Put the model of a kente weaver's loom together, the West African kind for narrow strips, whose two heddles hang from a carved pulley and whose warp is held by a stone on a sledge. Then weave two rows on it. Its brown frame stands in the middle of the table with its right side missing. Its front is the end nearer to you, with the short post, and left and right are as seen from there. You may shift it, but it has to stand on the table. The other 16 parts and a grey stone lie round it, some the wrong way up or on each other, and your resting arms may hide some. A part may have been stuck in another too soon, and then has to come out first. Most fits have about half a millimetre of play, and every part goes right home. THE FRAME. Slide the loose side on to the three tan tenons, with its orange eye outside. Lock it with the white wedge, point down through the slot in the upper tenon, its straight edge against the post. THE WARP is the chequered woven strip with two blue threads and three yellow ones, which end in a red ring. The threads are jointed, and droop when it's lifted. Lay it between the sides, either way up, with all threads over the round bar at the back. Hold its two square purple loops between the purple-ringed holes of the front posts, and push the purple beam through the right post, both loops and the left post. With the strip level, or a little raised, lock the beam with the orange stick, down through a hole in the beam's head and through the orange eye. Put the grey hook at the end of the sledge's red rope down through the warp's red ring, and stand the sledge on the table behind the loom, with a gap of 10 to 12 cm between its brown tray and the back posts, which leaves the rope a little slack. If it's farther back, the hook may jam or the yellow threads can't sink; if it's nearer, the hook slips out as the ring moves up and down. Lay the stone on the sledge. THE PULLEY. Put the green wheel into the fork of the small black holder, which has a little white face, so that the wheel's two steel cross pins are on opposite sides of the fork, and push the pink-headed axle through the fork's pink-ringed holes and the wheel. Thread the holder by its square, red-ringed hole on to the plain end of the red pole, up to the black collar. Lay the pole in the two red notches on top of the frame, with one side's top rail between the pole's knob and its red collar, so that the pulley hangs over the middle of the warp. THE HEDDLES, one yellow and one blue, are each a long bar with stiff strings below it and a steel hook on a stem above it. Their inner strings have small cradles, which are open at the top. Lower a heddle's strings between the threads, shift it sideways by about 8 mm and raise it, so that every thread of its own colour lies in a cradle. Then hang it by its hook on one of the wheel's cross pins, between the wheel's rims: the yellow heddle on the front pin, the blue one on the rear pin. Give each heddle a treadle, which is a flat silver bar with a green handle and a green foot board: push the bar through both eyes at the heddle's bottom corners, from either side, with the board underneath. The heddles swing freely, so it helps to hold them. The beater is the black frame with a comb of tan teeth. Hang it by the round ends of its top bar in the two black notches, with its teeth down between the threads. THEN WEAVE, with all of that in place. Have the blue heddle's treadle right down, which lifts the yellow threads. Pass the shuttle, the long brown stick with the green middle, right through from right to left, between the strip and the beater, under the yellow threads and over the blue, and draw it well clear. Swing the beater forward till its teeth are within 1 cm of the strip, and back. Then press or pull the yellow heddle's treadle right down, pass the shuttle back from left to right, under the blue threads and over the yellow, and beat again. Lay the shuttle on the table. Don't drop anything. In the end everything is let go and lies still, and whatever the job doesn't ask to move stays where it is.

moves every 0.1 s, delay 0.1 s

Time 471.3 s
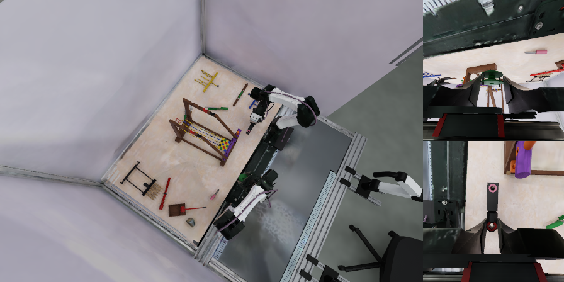C574 R566803365466573441412497548025 L547795278481597517427498432054

R495468461491498500490 L519475500501517498490
R493461462492499501490 L514480501501512498490
R491456464492501500490 L506486500501506499490
R490456462492500500490 L503489500501503499490
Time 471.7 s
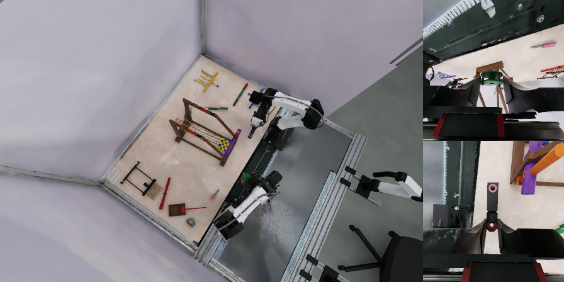C574 R567798357472574439410501543025 L551791278484597519418498443054

R491453461492500500490 L503489501
R492453461491500499490 L503489501
R493453461491500499490 L503489502502500498490
R493452459492499499490 L503489502502500497490
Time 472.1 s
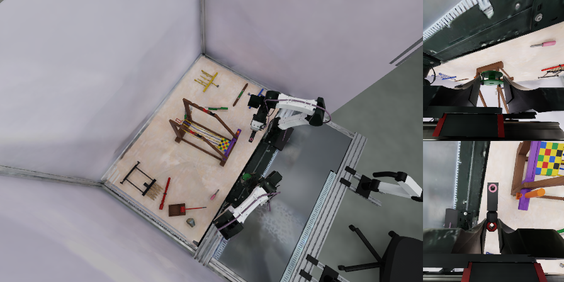C574 R565787348477575438408503538025 L551791278483597519417497445054

R494452458492498498490 L504489502502500497490
R494454458492498498490 L504489502502500497490
R490460456491495498490 L503489502502500497490
R488466452491492498490 L503489502502500497490
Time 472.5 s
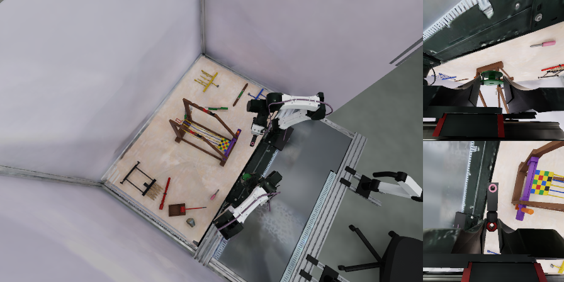C574 R564777339483576438406506534025 L551791278483597519417496445054

R488473458491493500490 L504489502502500497490
R482483457491490503490 L504489502502500497490
R477491457490487506490 L504489502502500497490
R477493459490486507490 L503489502502500497490
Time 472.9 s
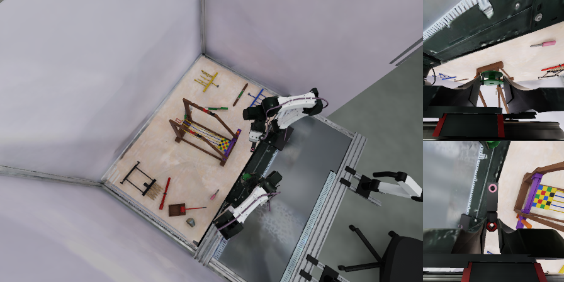C574 R562774331491577437404512527025 L551791278483597519417496445054

R474499460489484509490 L503489502502500497490
R474501462488483511490 L503491502502500498490
R475503462488482512490 L502493501
R481499466488484511490 L502493501
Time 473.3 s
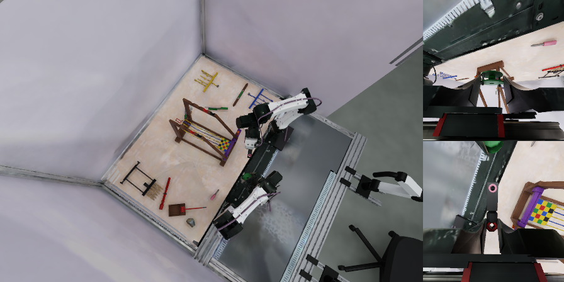C574 R556781323500578437402512514025 L551790278484597520417498445054

R485498468488486510490 L502493501
R488496469487487509490 L502493501
R490498470488487507490 L502493501
R492499470488487505490 L503493501
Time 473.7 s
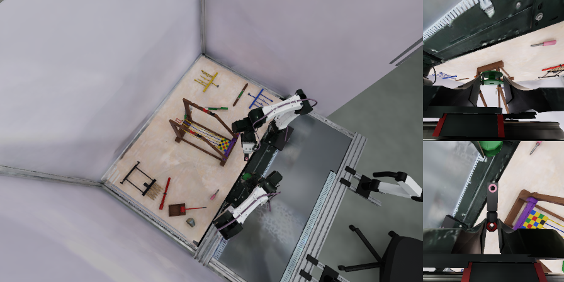C574 R551784320502578437400506505025 L551790278484597520417497445054

R494497472488488505490 L502494501
R496494472487489505490 L501496500
R497492473487490505490 L500498500
R498492472487490504490 L500498500
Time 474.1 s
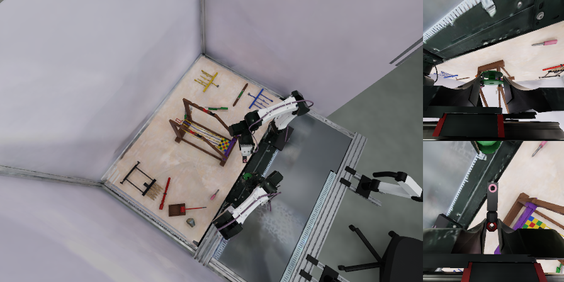C574 R548788318504578438400505499025 L552789278485597520416498445054

R498493472487490503490 L500498500
R499492473487491502490 L500498500
R501489474487493502490 L500498500
R502485475487494503490
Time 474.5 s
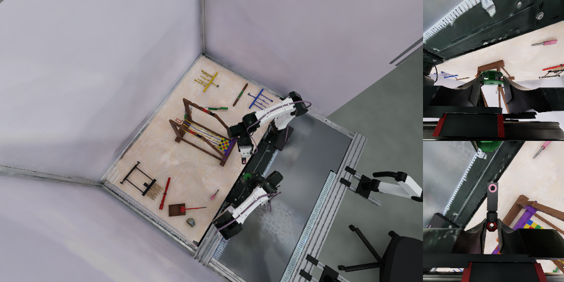C574 R547790317506578438400504495025 L552789278485597520416498445054

R503484476486494503490
R503484476487494502490
R503484477487494502490
R504484477487495502490
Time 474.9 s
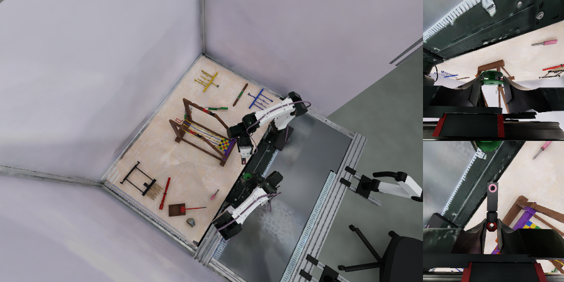C574 R547791317506578438400503494025 L552788278485597520416499445054

R504484477487495502490
R504484477487495502490
R504484477487495501490
R504484477487495501490
R504484477487495501490
R504484477487495501490
R504484477487495501490
R504485479487495501490
R503486482489496501490
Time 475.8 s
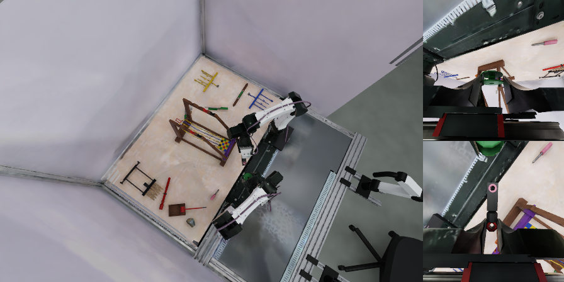C574 R547790315507577436400503492025 L552788278485597521416499445054

R502488487491498501490
R502489490493498501490
R502490491493498501490
R502490491493498500490
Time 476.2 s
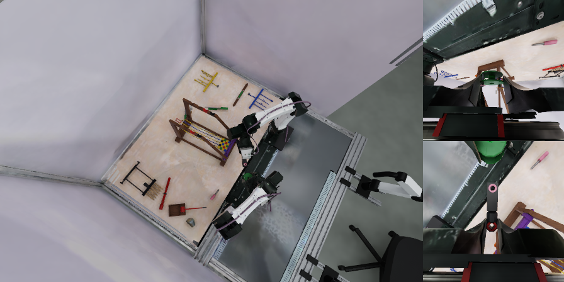C574 R547789313508575434400502491025 L552788278485597521416499445054

R502490492493498500490
R502490492494499500490
R502490492494499500490
R502490492494499500490
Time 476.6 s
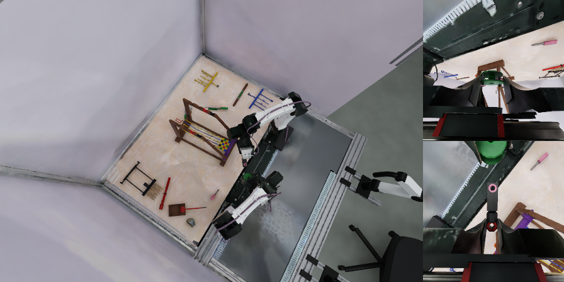C574 R547789313508574433400502490025 L552788278485597521416499445054

R502490492494499500490
R502490492494499500490
R502490492494499500490
R502491493495499501490
R501492495496499501490
R500493497497500501490
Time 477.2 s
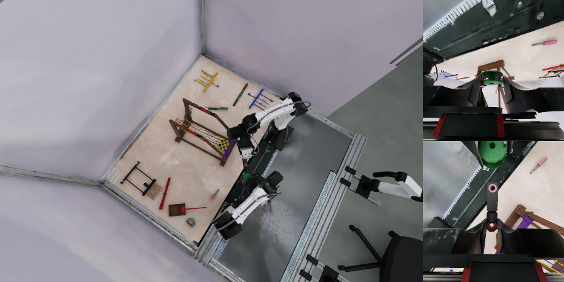C574 R548788312509572431401502489025 L552788278485597521416499445054

R499495498
R499495499
R499496499
R499496500
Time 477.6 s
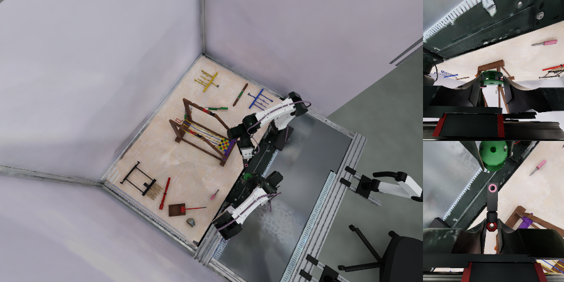C574 R548788311509571430401502489025 L552788278485597521416499445054

R499496500
R499496500
R499496500
R499496500
R499496500
R499496500
R499496500
R499497500
R499498500
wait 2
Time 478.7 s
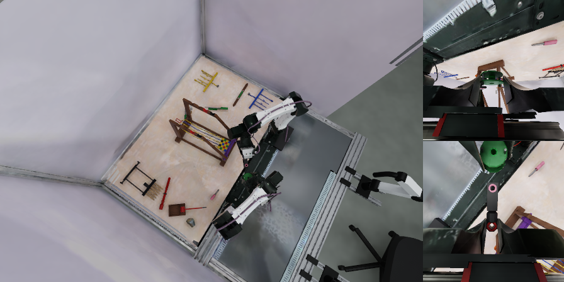C574 R548787311509571430401501489025 L552788278486597521416499445054

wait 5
L500500504
L500501507500499499490
L500501510
L500502513
L500502514500500499490
L501502514500500499490
L502502512
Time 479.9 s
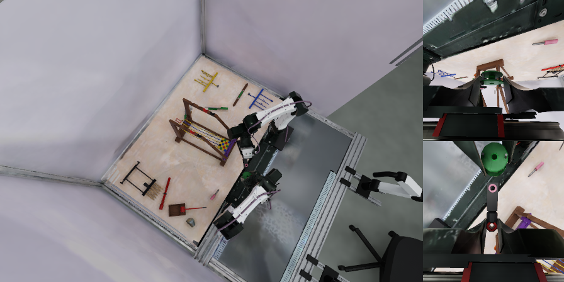C574 R548787311508571430401501489025 L551788280485597520418499443054

L503502512
L503502513500501498490
L503502512
L503501510
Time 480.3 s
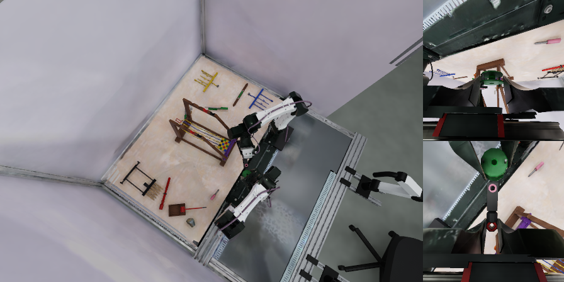C574 R548787311508571430401501489025 L551788283485597520419500442054

L503502506
L503501505
L502502505
L502502505
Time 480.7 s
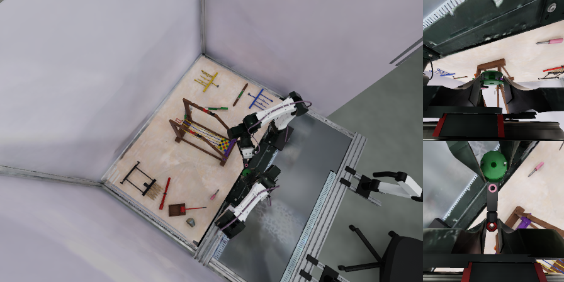C574 R548787311508571430401501489025 L551788284486597520419500442054

L502502505
L501502505
L501502504
L501501504
L502501503
L501501503
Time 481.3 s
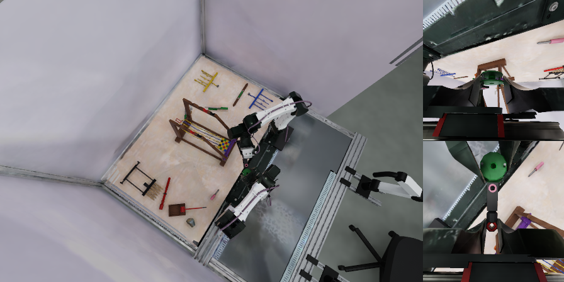C574 R548787311508571430401501489025 L551788284487597520418501442054

L501501503
L501501503
L501501503
L501501503
L501501503
L501501503
L501501502
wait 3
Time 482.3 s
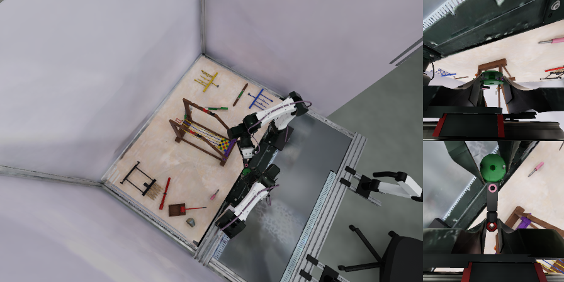C574 R548787311508571430401501489025 L551789285487597520418501443054

hold
L500500501
L500499503
L500499503
L500499502
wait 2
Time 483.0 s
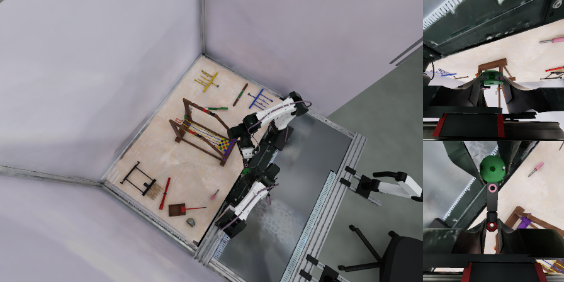C574 R548787311508571430401501489025 L551789286487597520418501443054

hold
L499499500
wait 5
L499499500
L499499501
hold
hold
hold
hold
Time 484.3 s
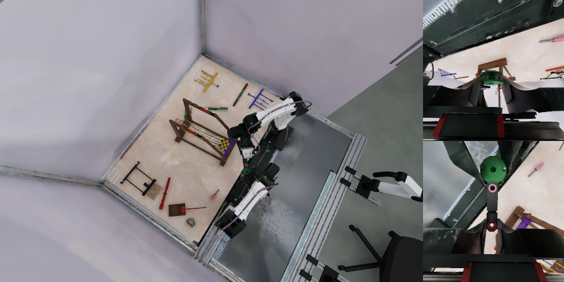C574 R548787311508571430401501489025 L551789286487597520418501443054

L500499501
L500499502
L500499502
hold
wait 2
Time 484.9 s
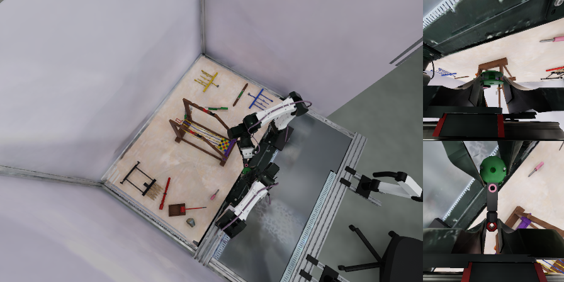C574 R548787311508571430401501489025 L551788286487597520418501443054

L499501502
L499501504
L499501504
L500501503
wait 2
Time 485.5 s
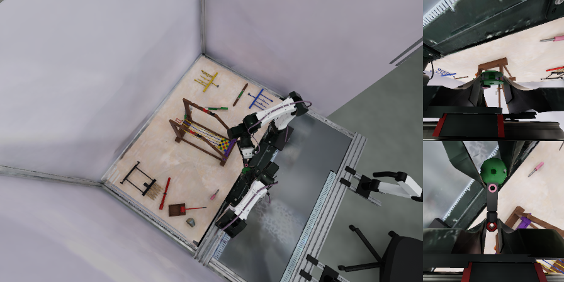C574 R548787311508571430401501489025 L550788287487597519418501443054

hold
L500501504
L500501507
L499501509
L500501507
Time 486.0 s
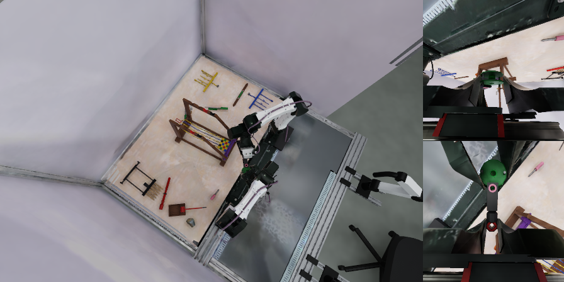C574 R548787311508571430401501489025 L550788288487597519418501443054

L500501503
hold
hold
hold
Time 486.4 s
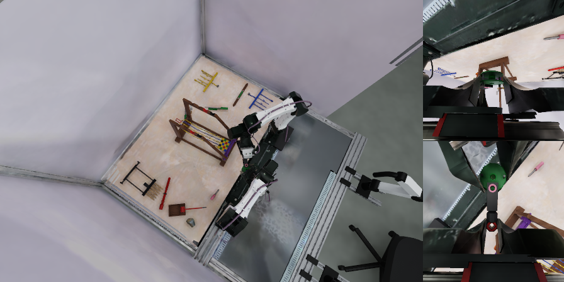C574 R548787311508571430401501489025 L550788289487597520418501443054

hold
L500500502
L499500505
L499501508
L500501507
L501500505
L501500502
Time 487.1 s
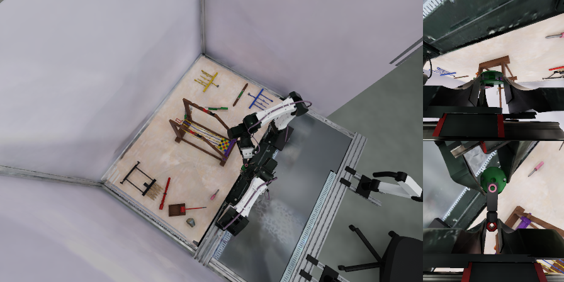C574 R548787311508571430401501489025 L550789291487597520418501442054

hold
hold
L500500504
L499500507
L499500509
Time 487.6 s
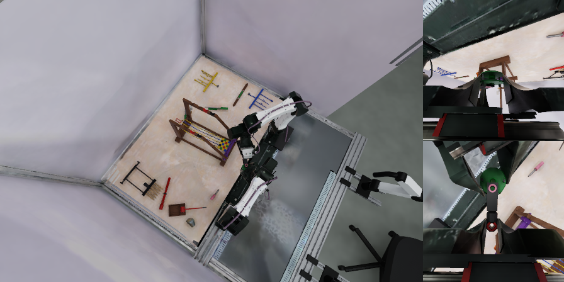C574 R548787311508571430401501489025 L550789292487597520418501443054

L500500507
L501500504
hold
hold
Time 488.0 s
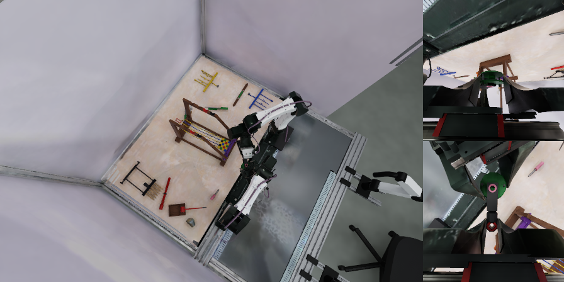C574 R548787311508571430401501489025 L550789294487597520418501443054

hold
L500500503
L500500506
L500500505
L500500503
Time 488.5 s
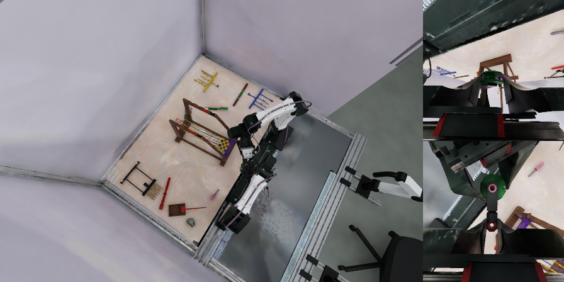C574 R548787311508571430401501489025 L550789295487597520418501443054

hold
hold
hold
L500501499499500500523
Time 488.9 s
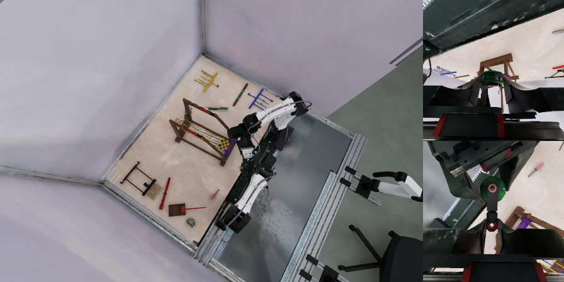C574 R548787311508571430401501489025 L550789296487597520418501443054

L500501499499500500523
L500500499499500500522
L500500499
hold
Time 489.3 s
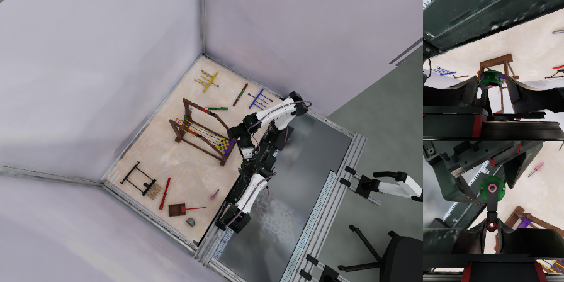C574 R548787311508571430401501489025 L550789296487597520418501443076

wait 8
L505492490
L511484480
L508480468499502500500
L501479459499503501500
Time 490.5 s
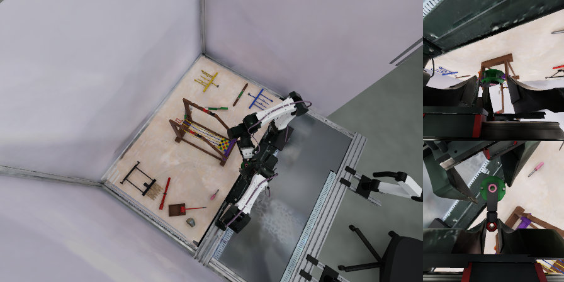C574 R548787311508571430401501489025 L552787294488597520417501445076

L484486456499502501500
L477492458498502501500
L474501462497502502500
L477507468495502503500
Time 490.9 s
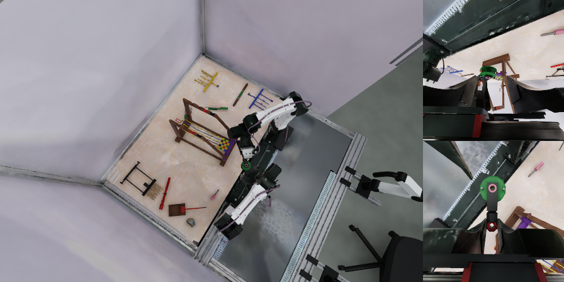C574 R548787311508571430401501489025 L551780284491597522414504449076

L482509474495501503500
L484510479496500503500
L486510482496499502500
L487509484497499502500
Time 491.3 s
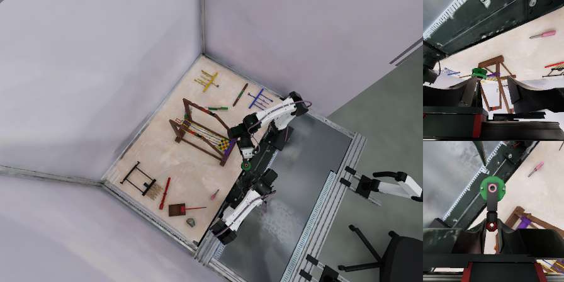C574 R548787311508571430401501489025 L546781278490597520414502450076

L488508485497498502500
L488509486497498502500
L488509486497498502500
L489509487497498502500
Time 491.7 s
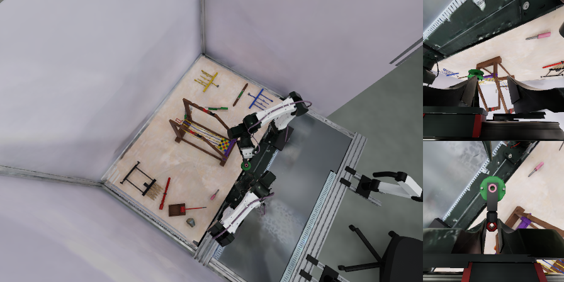C574 R548787311508571430401501489025 L545781276490598520414502450076

L491508489498498502500
L493507491498498502500
L494508492498498502500
L494507492498498502500
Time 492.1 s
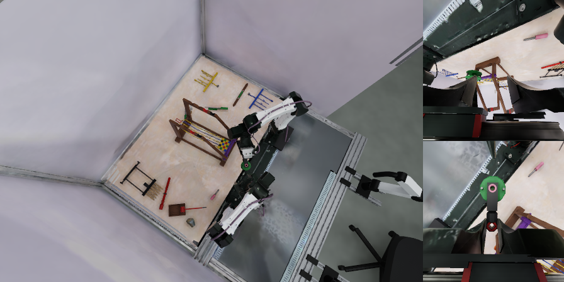C574 R548787311508571430401501489025 L543781274490598519414501449076

L494507493498498502500
L494507493498498501500
L494507493498498501500
L494507493498498501500
L494507493498498502500
L494507493498498502500
L494507493498498502500
L494507493498498502500
L494507493498498502500
L494507493498498502500
L495506494
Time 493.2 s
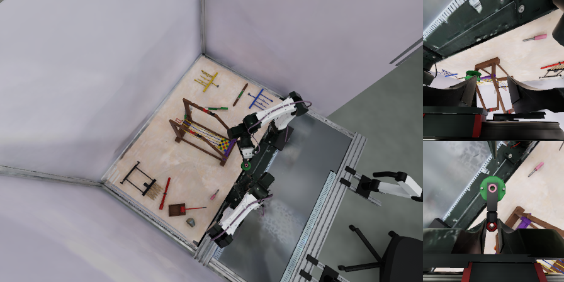C574 R548787311508571430401501489025 L543782274490598518414501449076

L497503496
L499501498
L499501499
hold
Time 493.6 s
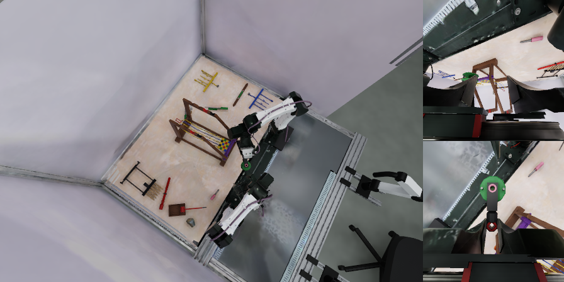C574 R548787311508571430401501489025 L542783273489598517415500447076

L494503499500493499460
L488504498500486499460
L485505497501480498469
L483506498501475497500
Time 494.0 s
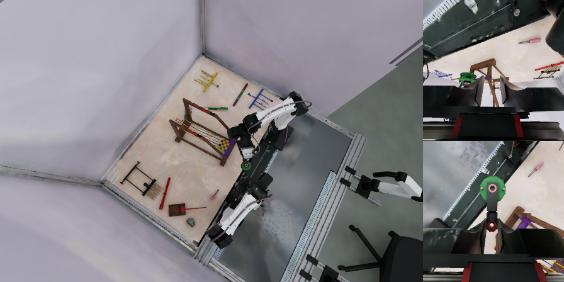C574 R548787311508571430401501489025 L540784272488598516419500442036

L483506498502473496500
L484506499502472496500
L486506499503472496500
L487506499503472496500
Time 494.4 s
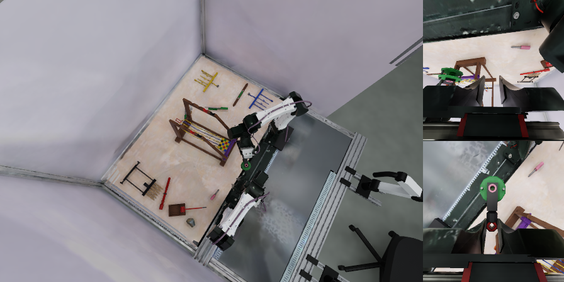C574 R548787311508571430401501489025 L534785271486598514436501423033

L488506499503471496500
L488506499504471495500
L489506499504471495500
L490507498504472495500
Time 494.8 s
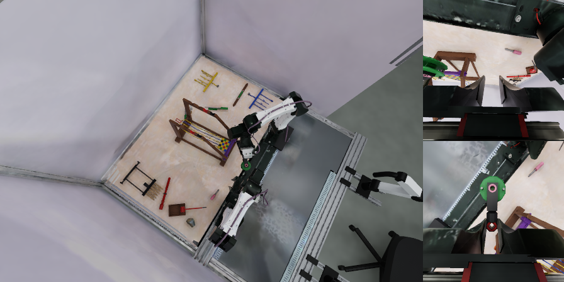C574 R548787311508571430401501489025 L529787270484598511460503409033

L490506498504472496500
L491506498504472496500
L491506497505471496500
L492507497505471496500
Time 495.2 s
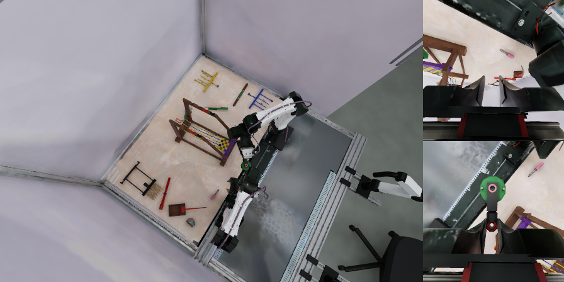C574 R548787311508571430401501489025 L525788268483598508486506401033

L493507497505471496500
L493507497505471496500
L493507498505471496500
L494507497505471496500
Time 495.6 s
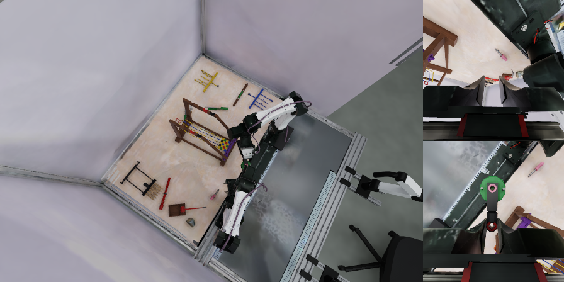C574 R548787311508571430401501489025 L522790266483598506514508401033

L495507497505471496500
L495507497505472497500
L495507497506472497500
L496507498506472497500
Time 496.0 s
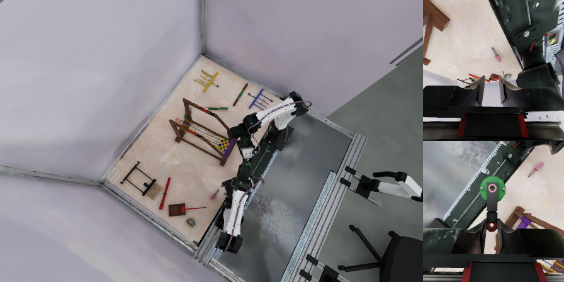C574 R548787311508571430401501489025 L519792263483599503541510409033

L496506498506471497500
L497506498506471497500
L497507498506471498500
L497508498505471498500
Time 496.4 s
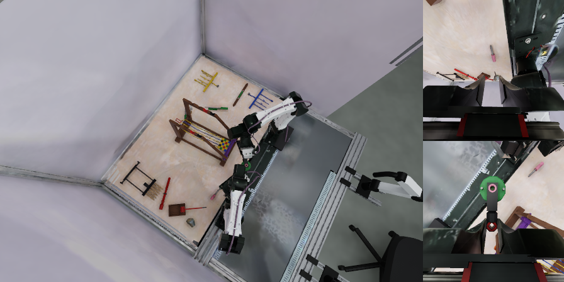C574 R548787311508571430401501489025 L517793261484599502564512424033

L498507499506471498500
L498507499506471498500
L498507500506472498500
L498507500506471498500
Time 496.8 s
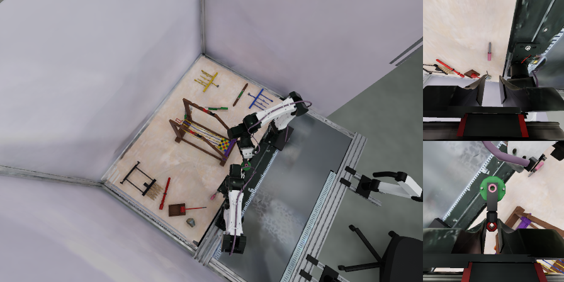C574 R548787311508571430401501489025 L515795258484599500583513446033

L498507500506471499500
L499507501506471499500
L499507501506472499500
L499507501506471499500
